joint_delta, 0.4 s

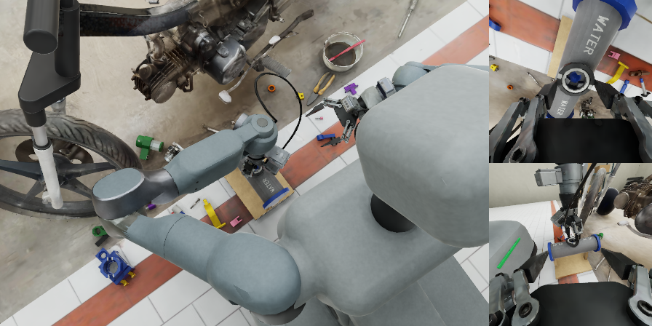R joints -80 21 2 101 36 24 -46, 257 -139 299, 15 93 -35, 99 -17 -2, 101. L joints -1 -60 76 -107 26 21 71, 285 45 188, 0 1 -100, -43 90 1, 67. Camera 48 229 1376, 21 -13 -97, -53 -84 0

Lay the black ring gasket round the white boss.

R500500500500500500500501 L490493521508488503481459
